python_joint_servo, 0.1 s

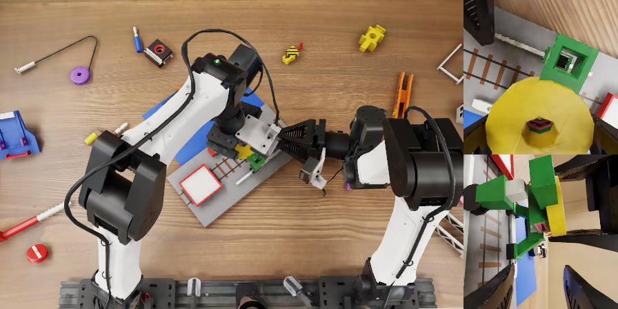R joints 0 123 34 64 -79 -102, 327 -82 79, 18 98 -8, 23 4 97, 40. L joints -32 119 95 -67 14 88, 314 8 96, -13 -22 -97, -87 49 1, 68. Camera 29 21 890, 31 1 -95, -1 -100 -1
right.servo_j([0.002, 2.149, 0.599, 1.118, -1.376, -1.778])
right.gripper.move(0.040)
left.servo_j([-0.556, 2.075, 1.660, -1.163, 0.247, 1.540])
left.gripper.move(0.068)

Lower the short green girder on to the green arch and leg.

right.gripper.move(0.041)
left.servo_j([-0.551, 2.074, 1.646, -1.145, 0.249, 1.545])
left.gripper.move(0.027)
